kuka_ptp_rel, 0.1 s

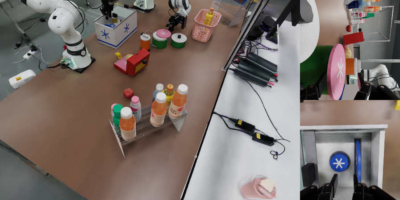R joints 21 -54 61 -154 52 109 46, 16 -163 211, -5 2 -100, 0 -100 -2, 31. L joints 28 56 -55 -125 -72 139 68, 419 90 111, -14 -98 -17, -2 -16 99, 62. Camera 867 -1152 877, -24 54 -81, 88 47 5

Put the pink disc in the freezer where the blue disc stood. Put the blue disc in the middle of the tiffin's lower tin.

R: PTP_REL {A1 0.15, A2 -0.11, A3 -0.22, A4 -0.21, A5 0.15, A6 0.03, A7 -0.14}
R: GRIP(32.2)
L: PTP_REL {A1 0.02, A2 -0.03, A3 -0.03, A4 -0.01, A5 0.03, A6 0.02, A7 -0.05}
L: GRIP(61.8)
